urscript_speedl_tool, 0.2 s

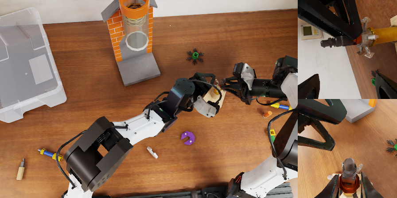R 263 767 357, -80 51 32, 36 -3 93, 22. L 200 749 356, 72 33 61, -25 95 -21, 60. Camera 893, 0 93 37, 100 0 0

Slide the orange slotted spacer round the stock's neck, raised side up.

speedl(in_tool([0.010, -0.002, 0.012, 0.01, 0.00, -0.01]), a=5) # right
rq_move(226) # right
speedl(in_tool([0.000, 0.000, 0.000, 0.00, 0.00, 0.00]), a=5) # left
rq_move(101) # left
